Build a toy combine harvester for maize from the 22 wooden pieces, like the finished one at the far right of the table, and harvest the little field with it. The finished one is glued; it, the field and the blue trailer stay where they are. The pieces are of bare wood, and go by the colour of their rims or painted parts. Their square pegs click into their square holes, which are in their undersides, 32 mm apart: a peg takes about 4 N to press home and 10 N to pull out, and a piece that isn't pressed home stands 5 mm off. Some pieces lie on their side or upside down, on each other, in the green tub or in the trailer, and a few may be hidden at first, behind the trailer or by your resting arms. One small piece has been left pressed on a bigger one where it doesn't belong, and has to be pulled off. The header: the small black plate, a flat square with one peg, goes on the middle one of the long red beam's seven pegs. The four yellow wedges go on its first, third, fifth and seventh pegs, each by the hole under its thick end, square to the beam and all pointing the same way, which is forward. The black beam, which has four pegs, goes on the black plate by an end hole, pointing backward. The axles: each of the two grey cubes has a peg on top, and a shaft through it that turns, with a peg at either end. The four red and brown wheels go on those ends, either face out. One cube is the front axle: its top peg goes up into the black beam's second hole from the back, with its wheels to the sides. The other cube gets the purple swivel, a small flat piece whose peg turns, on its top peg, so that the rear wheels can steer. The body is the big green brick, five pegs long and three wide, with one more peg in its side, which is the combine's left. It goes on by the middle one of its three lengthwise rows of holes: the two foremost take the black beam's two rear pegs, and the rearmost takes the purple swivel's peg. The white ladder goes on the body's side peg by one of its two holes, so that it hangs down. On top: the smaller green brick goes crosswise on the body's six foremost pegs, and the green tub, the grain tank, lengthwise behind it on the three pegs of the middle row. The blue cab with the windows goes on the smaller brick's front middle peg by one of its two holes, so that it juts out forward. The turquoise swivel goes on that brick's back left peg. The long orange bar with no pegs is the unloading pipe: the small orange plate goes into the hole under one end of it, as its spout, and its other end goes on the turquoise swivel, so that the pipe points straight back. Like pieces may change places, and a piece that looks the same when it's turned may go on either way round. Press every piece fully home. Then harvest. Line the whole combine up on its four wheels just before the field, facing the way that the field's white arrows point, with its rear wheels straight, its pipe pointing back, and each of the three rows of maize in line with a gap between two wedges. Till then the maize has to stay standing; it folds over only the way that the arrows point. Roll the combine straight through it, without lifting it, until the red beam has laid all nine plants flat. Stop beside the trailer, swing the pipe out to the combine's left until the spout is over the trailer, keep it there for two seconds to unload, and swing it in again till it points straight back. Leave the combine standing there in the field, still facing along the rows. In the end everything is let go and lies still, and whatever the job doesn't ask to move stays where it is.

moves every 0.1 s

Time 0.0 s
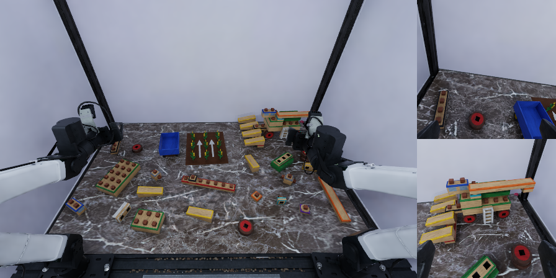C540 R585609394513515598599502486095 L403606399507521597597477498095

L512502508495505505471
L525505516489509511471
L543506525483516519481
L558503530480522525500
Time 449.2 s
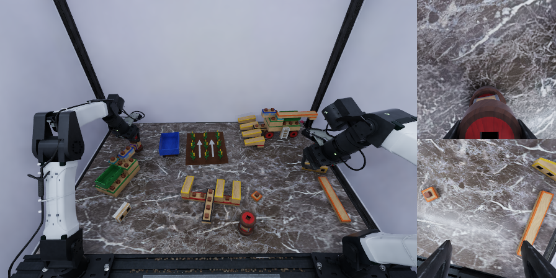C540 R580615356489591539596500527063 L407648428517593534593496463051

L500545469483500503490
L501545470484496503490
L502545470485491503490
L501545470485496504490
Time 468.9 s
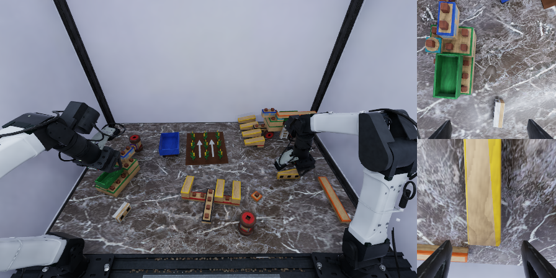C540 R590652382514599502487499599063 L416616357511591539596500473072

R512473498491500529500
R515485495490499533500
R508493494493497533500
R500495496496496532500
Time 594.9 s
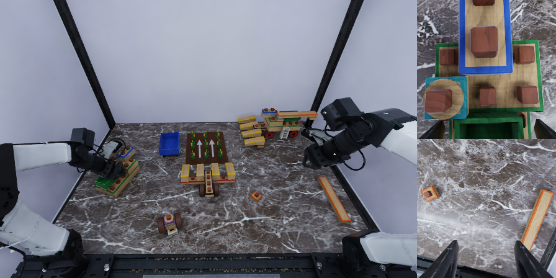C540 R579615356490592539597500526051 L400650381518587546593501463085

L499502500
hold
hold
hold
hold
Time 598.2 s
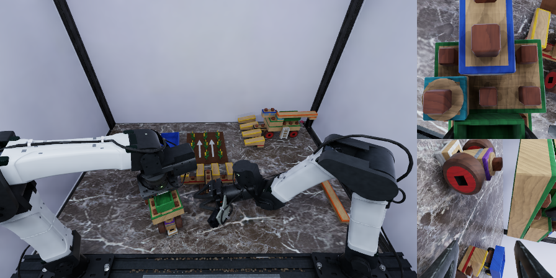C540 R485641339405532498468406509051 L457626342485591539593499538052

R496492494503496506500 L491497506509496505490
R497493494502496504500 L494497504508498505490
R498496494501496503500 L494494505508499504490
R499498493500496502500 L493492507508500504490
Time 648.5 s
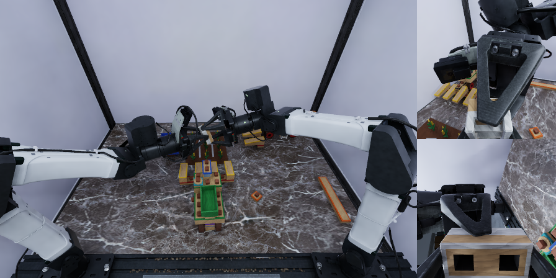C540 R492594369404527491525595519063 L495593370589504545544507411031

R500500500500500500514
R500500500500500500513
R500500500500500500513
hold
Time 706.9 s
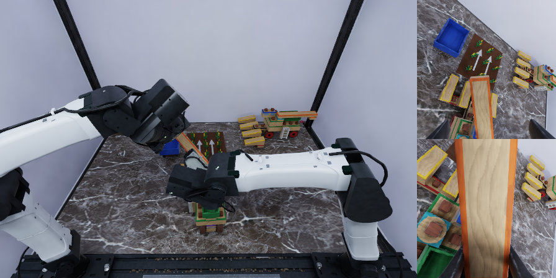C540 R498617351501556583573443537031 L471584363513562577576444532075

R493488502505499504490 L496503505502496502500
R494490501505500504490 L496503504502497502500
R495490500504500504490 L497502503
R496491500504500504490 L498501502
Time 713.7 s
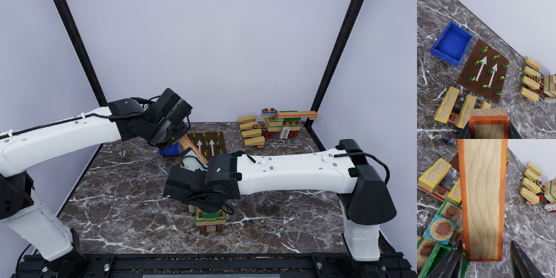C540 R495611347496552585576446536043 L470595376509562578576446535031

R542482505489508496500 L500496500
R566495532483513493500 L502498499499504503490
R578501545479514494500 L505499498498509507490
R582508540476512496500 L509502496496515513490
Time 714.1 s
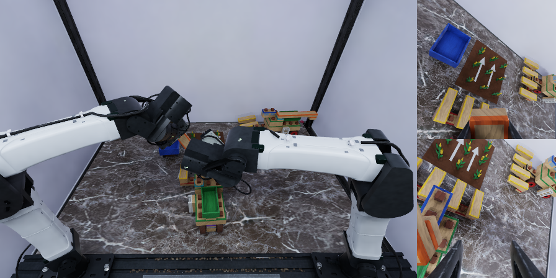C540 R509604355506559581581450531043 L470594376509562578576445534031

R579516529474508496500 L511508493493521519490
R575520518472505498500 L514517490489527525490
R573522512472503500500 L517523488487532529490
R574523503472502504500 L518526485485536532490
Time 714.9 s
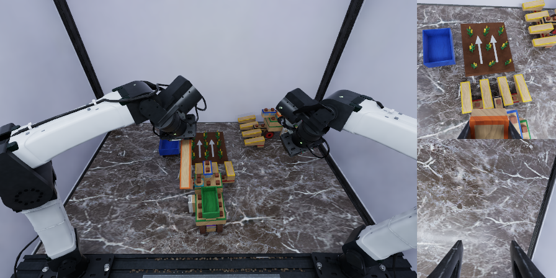C540 R569607364511587548595476521043 L479595372517577562598488487031

R543527472486495521500 L511525477484545529490
R522529476490492519500 L508526474484546527490
R509528482493491517500 L508525473484546526490
R494521492495489513500 L507525471484547524490
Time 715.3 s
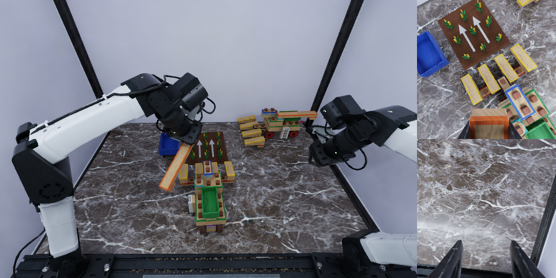C540 R583613356499591542598492519043 L483598368520586547587507451031

R488514499496490509500 L506525470484548522490
R485508504496491506500 L505526468483549520490
R487508504497493504500 L503525467482549519490
R489508504496494503500 L503529466482549516490
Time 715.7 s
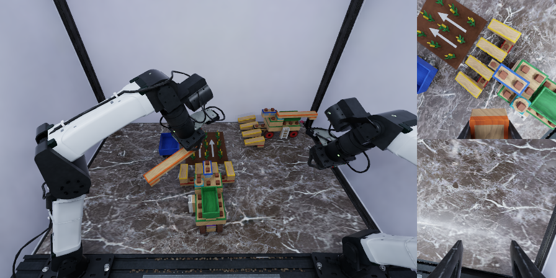C540 R582614355494590542597496523043 L486601363520593531558514420031

R490507503497495503500 L502534466482549514490
R492507502497495503500 L500541466482545511490
R494505502498497502500 L501545468483541509490
R497503500 L500548473485532507490
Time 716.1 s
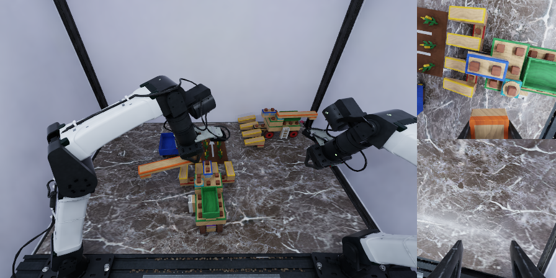C540 R580615356490591540596499527043 L486610356517598513522509403031

R499502500 L503542479488524503490
R501502499 L505530483491515500490
L507519485494510498490
L507511485495506497490
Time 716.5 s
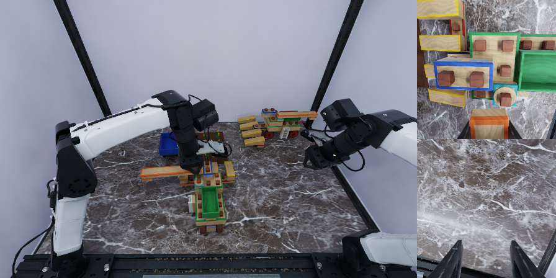C540 R579616356489592539596499527043 L486619354514599506509505401031

L505509483495505497490
L503505483494504498490
L502502483494504497490
L502498484495504497490
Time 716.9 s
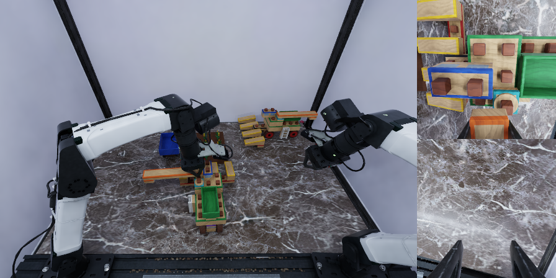C540 R580616356490591539596499527043 L487621354515599507509505401031

L501499484495504498490
L500499483494504498490
L499499483494504499490
L499499485495503499490
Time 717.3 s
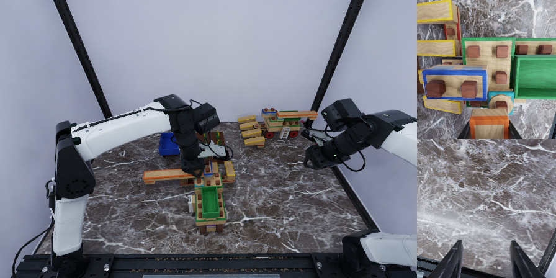C540 R580616356489591539596499527043 L488621352517599504507503400031

L499499489496502499490
L498501493497501500490
L498501497
L498502499
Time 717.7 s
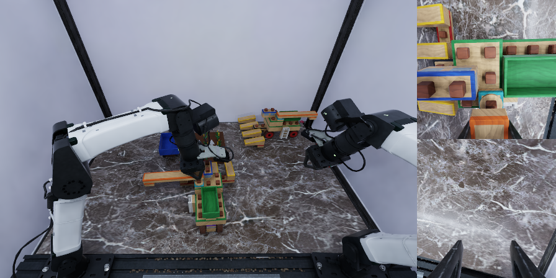C540 R580616356489591539596499527043 L488621350518598502506501400031

L497502500
L498502501
L498501501
hold
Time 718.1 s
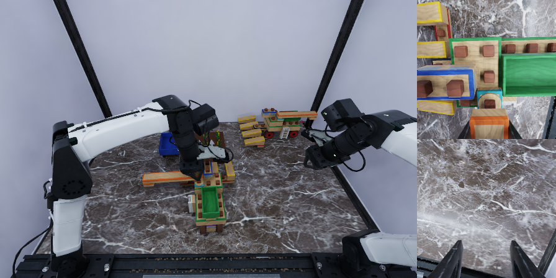C540 R580616356489591539596499527043 L487621350517598501506500400031

hold
hold
L500500502
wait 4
L501503501
L502506501
L502508500500500499490
L502511500
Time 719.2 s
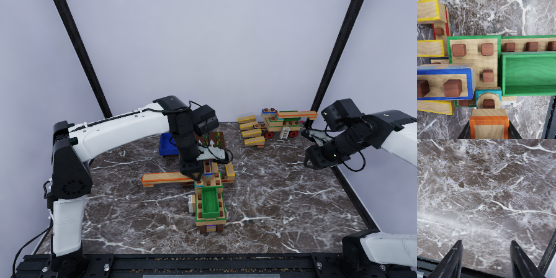C540 R580616356489591539596499527043 L487622349516599500506499400031

L503508501
L505502502501500497490
L505498502501500496490
L504498502501500497490
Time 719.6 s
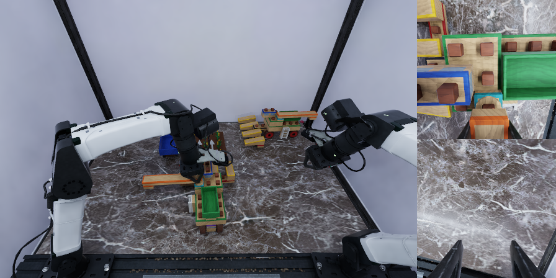C540 R580616356489591539596499527043 L487624349516599500506499400031

L504499501
L504498500
L503498500
L502498500
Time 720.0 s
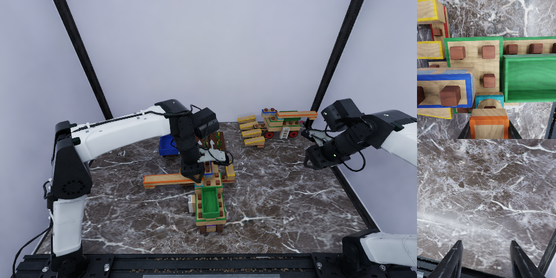C540 R580616356489591539596499527043 L488624350517599501506500400031

hold
hold
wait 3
L500502499
L500503499
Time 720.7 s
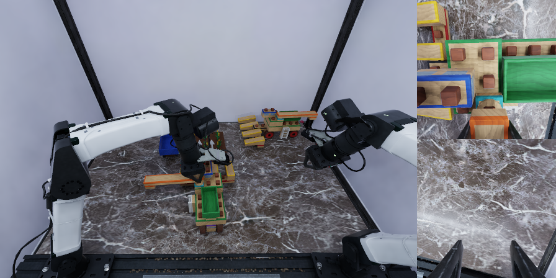C540 R580616356489591539596499527043 L488624350518598501505500400031

L500503500
hold
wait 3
L500502500
L500504500
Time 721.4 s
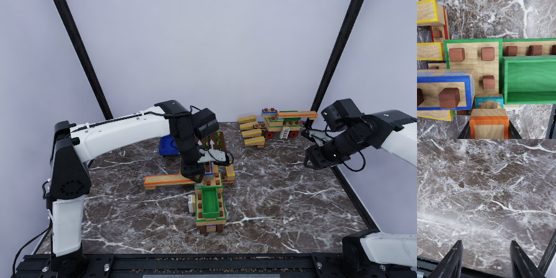C540 R580616356489591539596499527043 L488624350518598500505499400031

L500504500
L500502500
hold
hold
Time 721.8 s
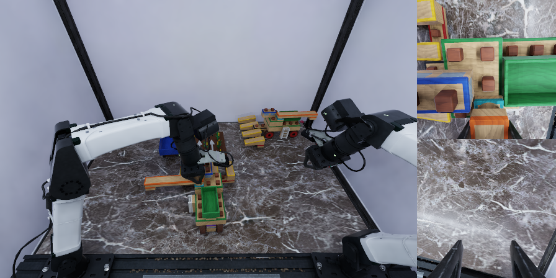C540 R580616356489591539596499527043 L488625350518598500505499400031

hold
L500501500
L500502500
L500504500
L500504500
L498508499499500501490
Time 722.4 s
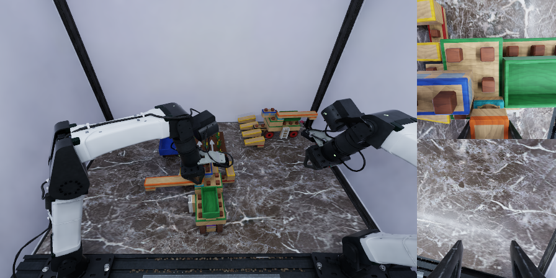C540 R580616356489591539596499527043 L488626350518598501505500400031

L496512498498500503490
L495517497497500505490
L493522495496500507490
L493521495496497507490
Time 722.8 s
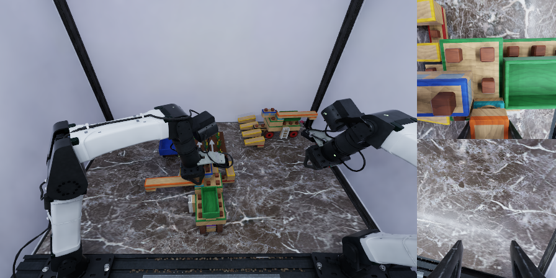C540 R580616356489591539596499527043 L488627349519598501505500400031

L493520496496493506490
L494517496496500506490
L493517496496508506490
L493517496496505507490
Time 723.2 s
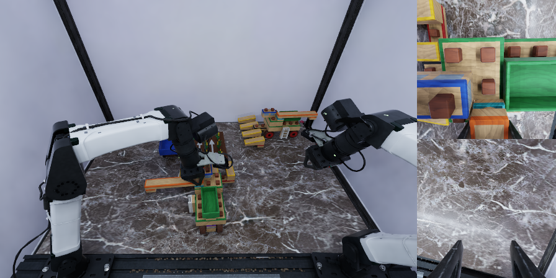C540 R580616356489591539596499527043 L488627349519598501506500400031

L494517496496501507490
L498507497497498503490
L502498500499498500490
hold
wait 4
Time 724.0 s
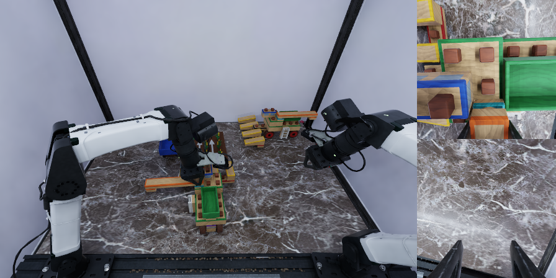C540 R580616356489591539596499527043 L488627349519598501505500400031

hold
L502499501
L501499501
hold
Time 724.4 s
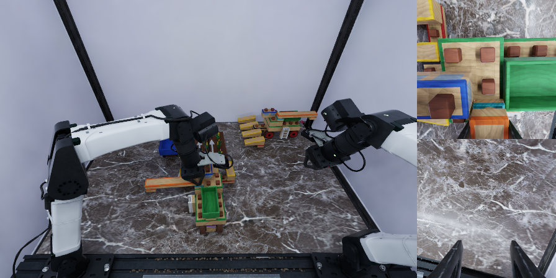C540 R580616356489591539596499527043 L488627349518598501506499400031

hold
hold
L502499500501494499490
L502500500501487500490
L501500501501480500490
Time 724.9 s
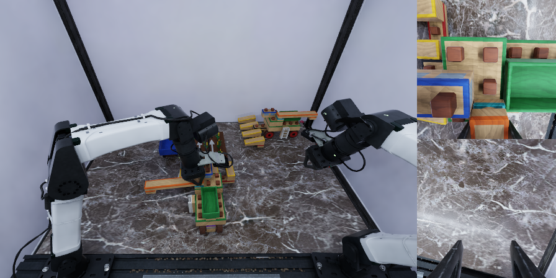C540 R580616356489591539596499527043 L488627349518598500512498401031

L500500501501477500490
L500500501502475500490
L501500501503475500490
L501500501503475500490
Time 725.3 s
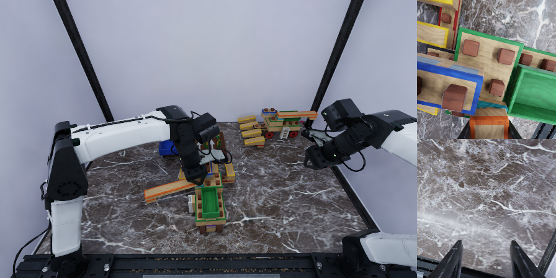C540 R580616356489591539596499527043 L488627349517599504534498406031

L501500501503474499490
L501500501503474499490
L501500502503474499490
L501500502504474499490
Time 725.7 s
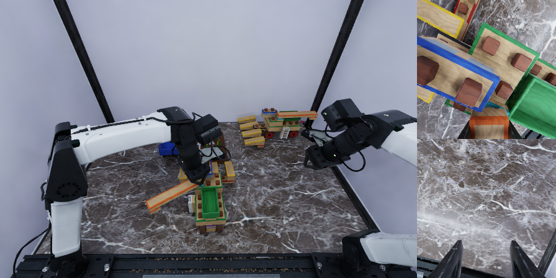C540 R580616356489591539596499527043 L488627349514599507556498417031

L501500502504474499490
L501500502504474499490
L501500502504474499490
L501500503504474499490
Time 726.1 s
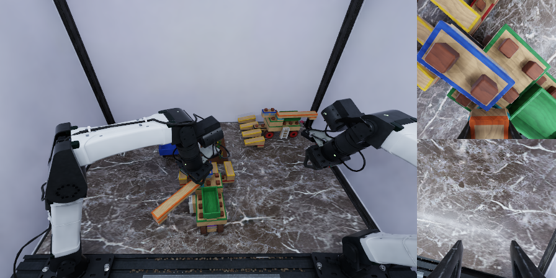C540 R580616356489591539596499527043 L488627349512599511574498432031

L500500503504474500490
L500500504504474500490
L500500505504474501490
L500500505504474501490
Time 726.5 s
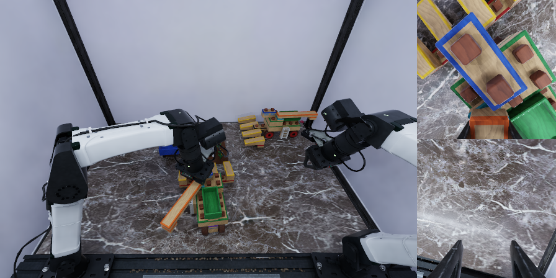C540 R580616356489591539596499527043 L488627349510599513588497452031

L500500506504473502490
L500500506504473501490
L500500506505474502490
L499500506505474501490
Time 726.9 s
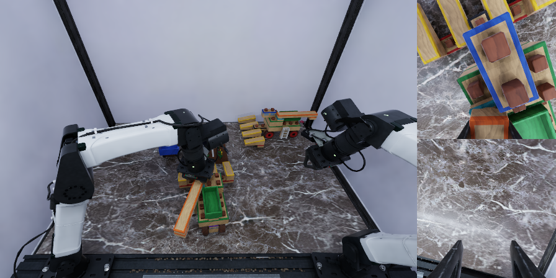C540 R580616356489591539596499527043 L488627349506599514597498475031

L499500506505474502490
L499500506505474502490
L499500507506474502490
L499500506506481502490
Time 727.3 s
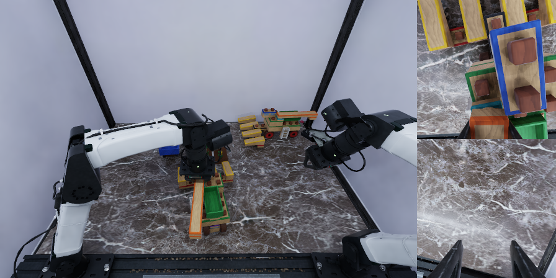C540 R580616356489591539596499527043 L488627349502599514600499496031

L499500506506488502490
L498500506506494502490
L498500507506497502490
L498500507506498502490
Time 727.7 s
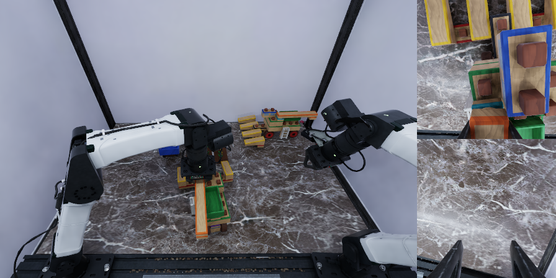C540 R580616356489591539596499527043 L489627348500599514600499506031

L498500507506499502490
L498500506505500502490
L498501506504500502490
L498501505504500502490
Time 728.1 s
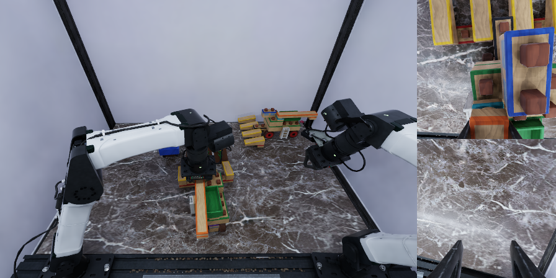C540 R580616356489591539596499527043 L489627349499599517600500506031

L499501504
L499501503
hold
hold
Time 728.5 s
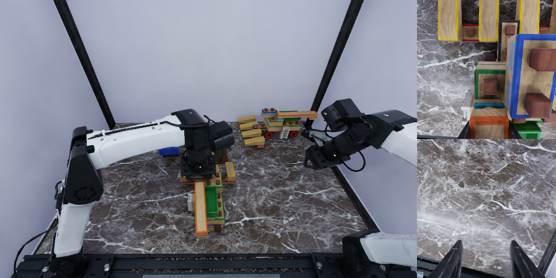C540 R580616356489591539596499527043 L488627350498598520600501507031

hold
hold
L500503500499500500540
L500504500499500500540
L500504500499500500540
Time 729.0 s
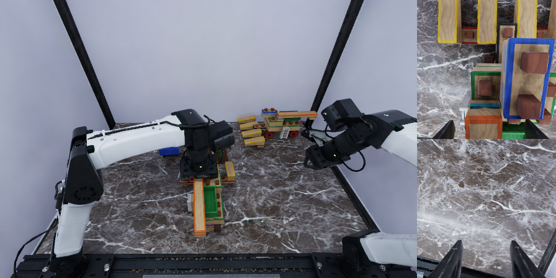C540 R580616356489591539596499527043 L489627351499598521600500507068

L499504497498500500522
L498487493497501500517
L498470490497501500510
L501445493498505493500
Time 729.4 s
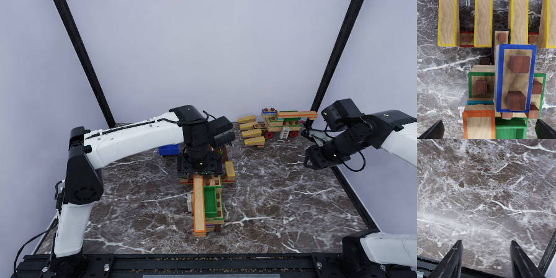C540 R580616356489591539596499527043 L490621352503597524600495507087

L503432495498508487500
L499432496498513483500
L496431496499517481500
L493437500500525479500
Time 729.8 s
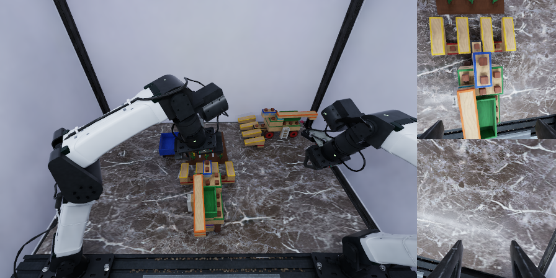C540 R580616356489591539596499527043 L492600353522594527598478497087

L492437502502532476500
L492452503505539476500
L498467505508544475500
L502483504512547477500
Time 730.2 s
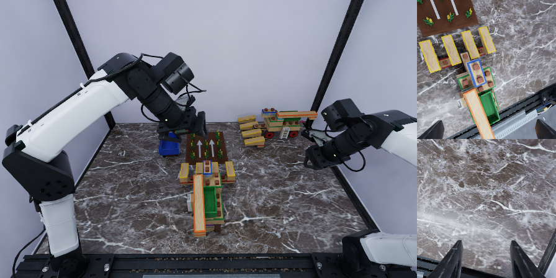C540 R580616356489591539596499527043 L485588357545587522588462470087

L508488506516548475500
L508489505522548473500
L505486503526547471500
L502485500530545470500
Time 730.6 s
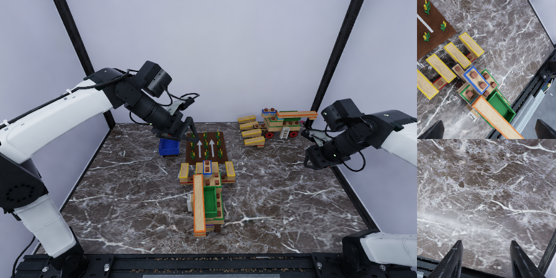C540 R580616356489591539596499527043 L481592361563576512564457437087

L500484499534543469500
L500499498536541469500
L500512499538538470500
L502531499535532473500
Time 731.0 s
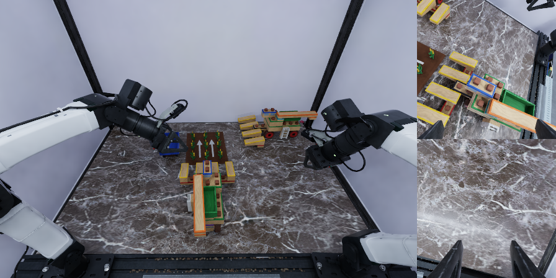C540 R580616356489591539596499527043 L477598362578562509537465414087

L505541499532527475500
L502545493530523477500
L498543488529520478500
L494533482528518479500
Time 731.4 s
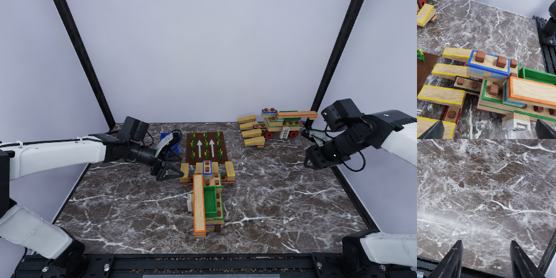C540 R580616356489591539596499527043 L474622360586551505518478404087

L493524479527516480500
L504506484523514482500
L515495489518512485500
L517485495514510487500
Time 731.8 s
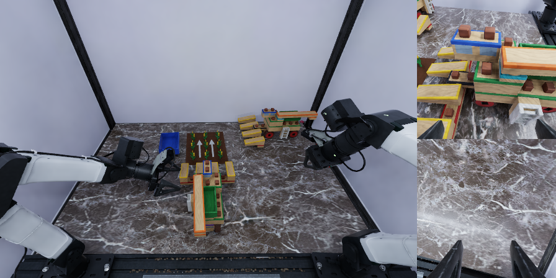C540 R580616356489591539596499527043 L472632356591541507510496401087

L513488494508509490500
L507495491503507493500
L504498490500507495500
L503500489499507496500
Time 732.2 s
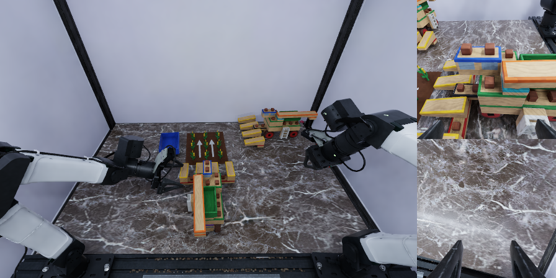C540 R580616356489591539596499527043 L474630357593536509509502400087

L503501488498507496500
L503501489498507497500
L502500490498506497500
L502498493499504498500
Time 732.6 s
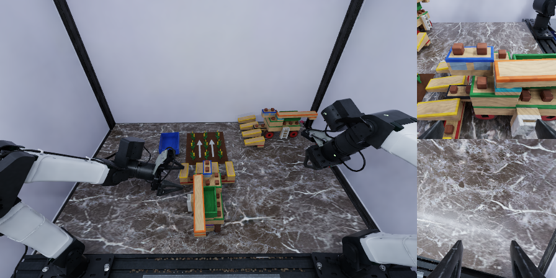C540 R580616356489591539596499527043 L474630355594534504504500400087

L501498496
L500499498
hold
hold
